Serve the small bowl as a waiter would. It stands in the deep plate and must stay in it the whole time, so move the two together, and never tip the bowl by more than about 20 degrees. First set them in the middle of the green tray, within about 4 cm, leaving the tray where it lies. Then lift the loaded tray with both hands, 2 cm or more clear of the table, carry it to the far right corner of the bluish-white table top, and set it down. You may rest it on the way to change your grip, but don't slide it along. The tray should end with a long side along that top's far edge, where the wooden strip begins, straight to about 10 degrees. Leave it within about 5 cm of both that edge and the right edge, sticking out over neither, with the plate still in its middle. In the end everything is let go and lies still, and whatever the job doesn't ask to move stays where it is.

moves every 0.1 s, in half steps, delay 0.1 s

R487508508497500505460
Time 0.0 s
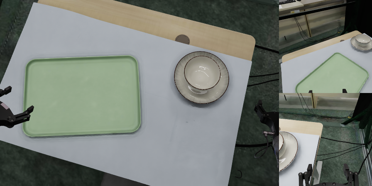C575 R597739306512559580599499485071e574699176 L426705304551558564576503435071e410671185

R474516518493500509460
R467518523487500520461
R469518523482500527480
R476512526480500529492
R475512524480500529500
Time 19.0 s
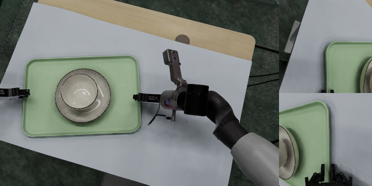C575 R499766319443579524582558502014e577678245 L407766323548585519587450503013e398671245

R498506500 L502506500
R498504500500500500487 L504506499500500498486
R500504500500500498487 L504504501500500498486e497494509
R498502500500500500494 L504504501500500500494e497492507
R498500498500500500495 L504504499500502502495
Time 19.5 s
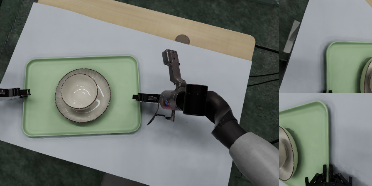C575 R499767320444579524582557502006e576678245 L407767323549585519586450503006e398671246

R498500498500500500495 L504504499500502500495
R498500498500500500495 L504504497
L504504497
R498500498 L504504497
L504504497
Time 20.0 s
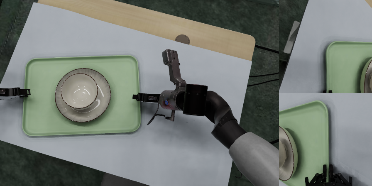C575 R499767320444579524582557502006e576678245 L407767323549585519587450502006e398670247

L504504497
R498492498 L504498497
R498486498 L504492497
R496470499 L504474497
R496456503 L502458502
R515446506 L520450509
R533446505 L540450510
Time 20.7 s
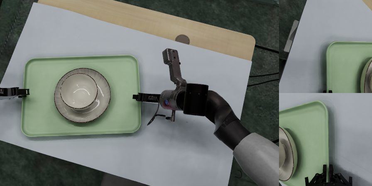C575 R500762319445580524582557502006e580677245 L408762322548586518587451503006e396668244

R535464505502502502495 L542468512502504498495
R529482504 L534486511e495490505
R526492500500504502495 L532496511e497490509
R524492500 L532494511502504500495
R525492502 L532494511502506500495
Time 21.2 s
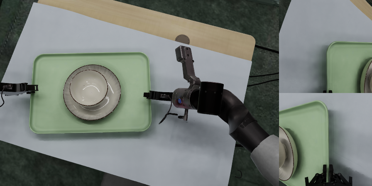C575 R508758318445580525582557500006e588676242 L417757324549585518587450502006e394667242

R521492503500502502495 L528494510
R522492501502504502495 L530496512
R524490500 L532496513502504500495
R526492500500504502495 L535494515e498490516
R524492500 L533492515502504498495e497486519
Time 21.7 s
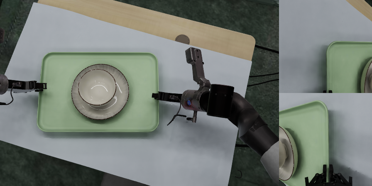C575 R514758318445579526582557499006e593676240 L422758325549586516587451499006e396668243

R522492499500504502495 L530492512
R520492501e513508482 L528494512502504500495
R522492501500504502495e513508482 L530494512
R522492499 L532494513502504498495e503496518
R524494500502504502495 L535494515502504498495e503492522
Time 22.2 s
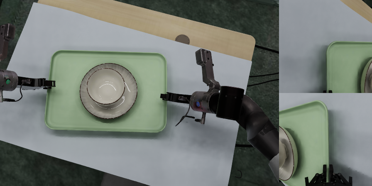C575 R521757317446580528582557496006e597676236 L430757327549586515587451496006e396668246

R522492501502504502495 L531492516500506500495
R522492499500504502495 L530492514
R520492501 L530494514
R522492501500504502495 L530496512502504498495
R522492501 L533494515e503492518
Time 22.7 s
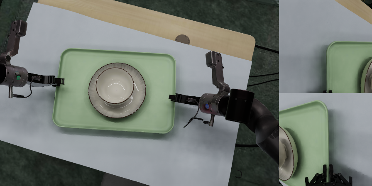C575 R527758316447580529582557493006e601676233 L436757329549586513587451494006e398668250

R524492500502504502495 L535494515502504498495e503490520
R522490501502504502495 L530492514
R522490501502504502495 L532492513502504498495
R520492501 L530494512
R520492501500504502495 L530494512502504498495
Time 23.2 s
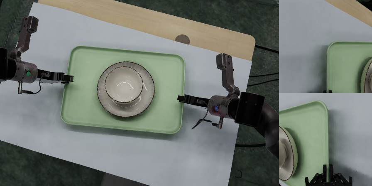C575 R534757315448580531582557491006e604675230 L443757332550586512586451491005e399668253

R522492501 L532494513e507494519
R524492500500504502495 L534494513502504498495e507492523
R522492501502504502495 L532494513
R522490501502504502495 L533494515502504500495
R520492501 L530494512
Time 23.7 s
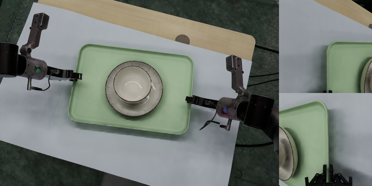C575 R539757315449580532581557488006e607674228 L449757333551586511586451488005e401668256

R518492501500504502495e508504485 L530494512500504498495
R520492501e508504483 L532494513e509492523
R524492500502504502495 L536494513502504498495e509490523
R522492501502504502495 L532492513
R522490501502504502495 L532494513502504498495
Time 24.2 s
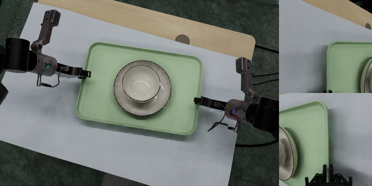C575 R546757314450580534581557486006e610674224 L457757335551586509586451486005e404668261

R520492501 L532494511
R520492501500504502495 L532494511500504498495
R523492503 L532494513e511492523
R525492502502504500495 L537494515502504498495e512490525
R523490503502504502495 L534492513
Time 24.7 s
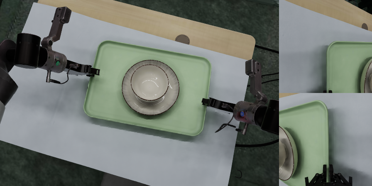C575 R552757313451580535581557483006e612673222 L464757337551586507585450483005e408669264

R522490501502504502496 L534492513502504500495
R520492501 L532494511
R521492503502504502495 L532494511502504498495
R521492503 L532494511e515492522
R522492501500504502495 L534494513500504498495e516490524
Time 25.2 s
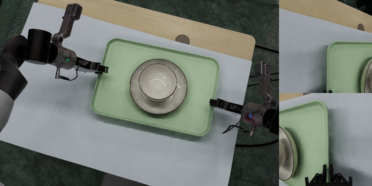C575 R557757312452580537580557481006e614672220 L469757339551586506585451480005e411670267

R523492503 L534492513
R525492502502504502495 L536492513502504498495
R520492501 L532492511
R521492503502504500495 L532494511500504498495
R523492505 L534494511e517492522
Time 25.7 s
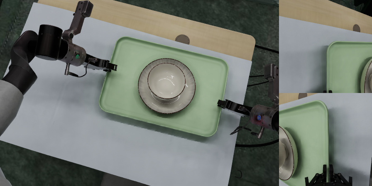C575 R564757311453579539579557479006e617671217 L477757341551586504584451478005e415669271

R527492504 L538494511e515490522
R527492504500504502495 L538494511502504498495
R527492504e502502490 L538494511
R523492505e501504490 L534492509
R519502505 L527500508
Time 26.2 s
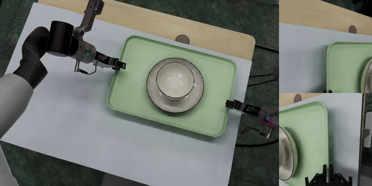C575 R570757311454580539579557477006e618670216 L484757342551586503584451476005e419669275

R515510506 L526508508
R513512506 L524512509502502498495e518494515
R511512504 L521510507e516492516
R509510505502502502496 L517508508
R507506503 L517506506
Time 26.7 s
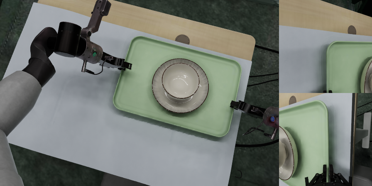C575 R574761311454579540579557477006e617671216 L488761343552586503583450476005e423669278

R503508504 L513506504
R501508506 L509506505
R499508504 L507506505
R499506504 L507506505
R499506506 L507504505
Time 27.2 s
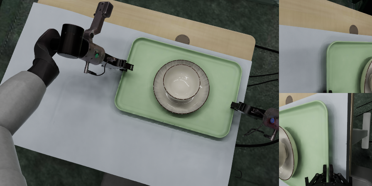C575 R575764311454579540579557477006e616672216 L489764343552586503583450475005e426670279

R499504506 L507504505
R499504504 L507502505e508490511
R499500504 L509500505e506488511
R497500505 L505498505
R497502507 L505500505
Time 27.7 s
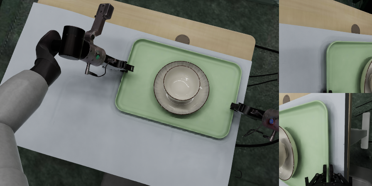C575 R576766311454579540579557476006e615673217 L489766343552586503583450476005e427669280

R497504507 L507502505
R499502504 L507500505
R501498504500500500514 L507496505502500500514
R500496502500500500509 L507494503502500500508
R502490502500500500513 L507488503500502498512
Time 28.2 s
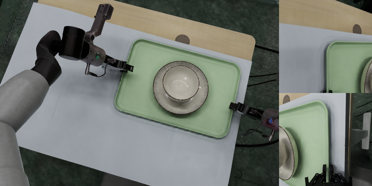C575 R575767311454579540578558477007e615673217 L489767343551586503584451476007e428669280

R506488497500500498507 L499484504500500498507
R506490499500500500505 L499488504500500500505
R504494501 L498494502
R504496501
R505496503
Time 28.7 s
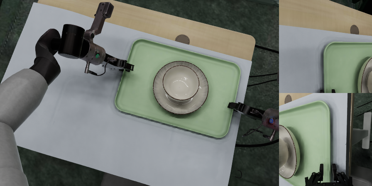C575 R575765311453579540578558477020e615673217 L489765344552585502583450475019e427669280

R505498503
R505498503
R504498501
R502496502
R502496502
R502496502
R502498502
R502498502
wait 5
R506492497 L496494501
R509486495 L492486499
R514468488 L482464501
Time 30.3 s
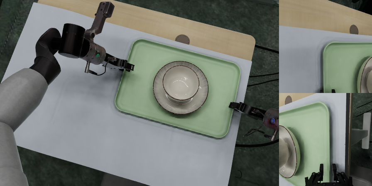C575 R576764311454579540578558477020e617672216 L489764343552585502583450475019e426668280

R520450483 L474448502
R525438478502500500511 L468434503502498500510
R527432478502500498511 L466426501502498500510
R523438478500500498517 L468432501502500500517
R521444481500500500512 L472440502502500500512
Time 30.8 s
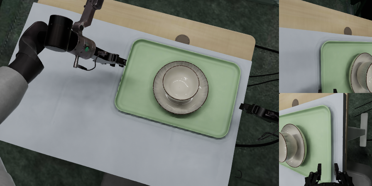C575 R581751306454579541578557476031e623665208 L483750343552586503583450475030e416662277

R514460488500500500507 L482458503500500500507
R511476492 L486472502e484474502
R501488496 L494486501e490480503
R502496498 L492498501
hold
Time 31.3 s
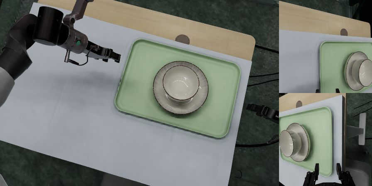C575 R584743304454579541578557476040e627661204 L480742343552586503583450475039e411657277

hold
hold
hold
hold
hold
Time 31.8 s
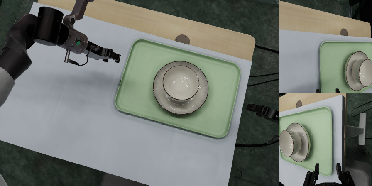C575 R584743304454579540578557476040e627661204 L480742343552586503583450475039e411657277

hold
hold
hold
hold
hold
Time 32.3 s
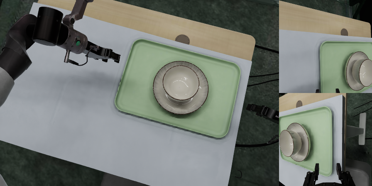C575 R584743303454579540578557476040e627661204 L480742343552586503583450475039e411657277

hold
hold
hold
hold
hold
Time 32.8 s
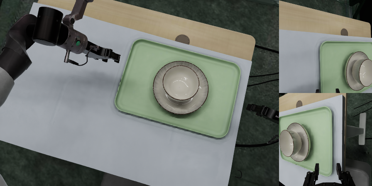C575 R584743303454579540578557476040e627661204 L480742343552586503583450475039e411657277

done
